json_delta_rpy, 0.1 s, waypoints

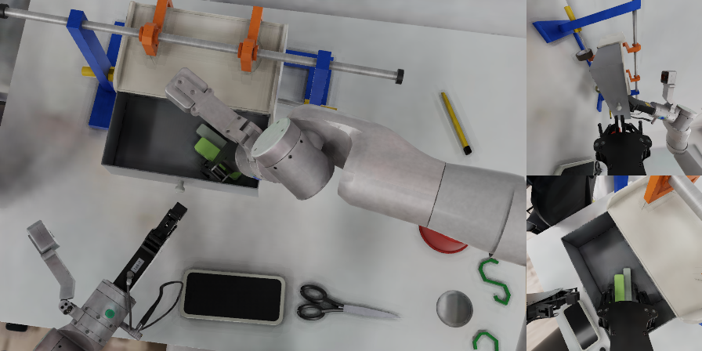R 412 115 131, 25 43 -87, 86 -51 0, 47. L 311 162 138, 89 -44 -8, 0 -18 98, 6. Camera 129 14 1100, 25 3 -97, 13 -99 0

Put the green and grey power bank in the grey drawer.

{"right": {"position": {"x": 1.5, "y": -0.2, "z": 0.1}, "rotation": {"roll": -0.2, "pitch": -0.5, "yaw": -0.1}, "grip": 0.72}, "left": {"position": {"x": 0.4, "y": 0.1, "z": 0.6}, "rotation": {"roll": 0.1, "pitch": -0.2, "yaw": -0.8}, "grip": 0.08}}
